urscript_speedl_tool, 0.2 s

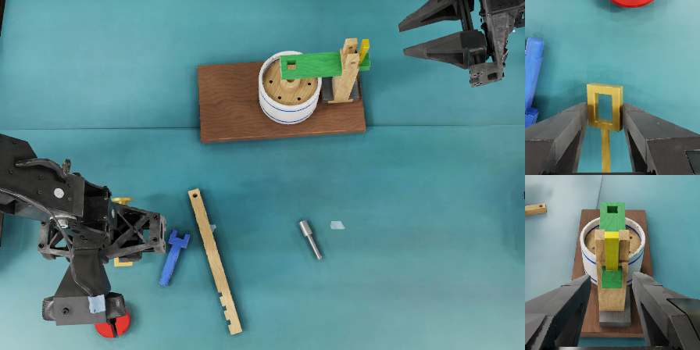R 189 660 367, -94 34 -8, -9 0 100, 25. L -193 799 114, 5 99 -13, -100 4 -4, 22. Camera 837, 0 96 27, 100 0 0

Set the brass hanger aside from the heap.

speedl(in_tool([0.000, 0.000, 0.000, 0.00, 0.00, 0.00]), a=5) # right
rq_move(153) # right
speedl(in_tool([-0.004, 0.001, 0.029, 0.02, -0.02, -0.03]), a=5) # left
rq_move(255) # left
